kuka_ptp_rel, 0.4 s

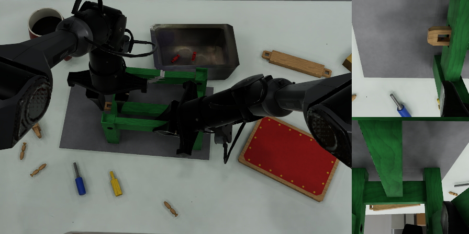R joints 30 143 -77 91 34 44, 336 59 89, 5 71 -71, -100 7 0, 14. L joints -20 140 -95 0 62 -17, 378 158 100, -17 2 -99, -7 -100 -1, 27. Camera -23 23 955, 40 1 -92, 2 -100 0

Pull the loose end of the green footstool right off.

R: GRIP(0.0)
L: PTP_REL {A1 0.15, A2 2.03, A3 0.35, A4 0.07, A5 -2.26, A6 -0.01}
L: GRIP(28.2)
